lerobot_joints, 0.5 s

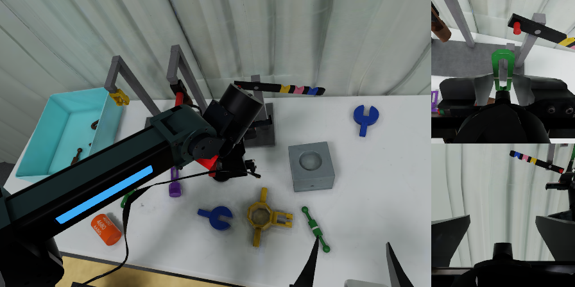R joints 1 1 3 -2 1 0, 249 -247 264, 100 3 -6, -3 100 0, 85. L joints -41 131 115 -43 -31 136, 494 -21 192, 65 12 -75, 23 -97 4, 28. Camera 165 -189 705, 45 32 -84, 20 -95 -26
{"right_j1.pos": 0.5, "right_j2.pos": 0.9, "right_j3.pos": 2.7, "right_j4.pos": -2.0, "right_j5.pos": 1.0, "right_j6.pos": 0.3, "right_grip.pos": 100, "left_j1.pos": -40.6, "left_j2.pos": 130.9, "left_j3.pos": 114.5, "left_j4.pos": -42.8, "left_j5.pos": -31.3, "left_j6.pos": 135.8, "left_grip.pos": 33}

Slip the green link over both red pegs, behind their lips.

{"right_j1.pos": 0.5, "right_j2.pos": 0.9, "right_j3.pos": 2.7, "right_j4.pos": -2.0, "right_j5.pos": 1.0, "right_j6.pos": 0.3, "right_grip.pos": 100, "left_j1.pos": -40.3, "left_j2.pos": 135.5, "left_j3.pos": 119.5, "left_j4.pos": -38.7, "left_j5.pos": -34.2, "left_j6.pos": 143.6, "left_grip.pos": 0}
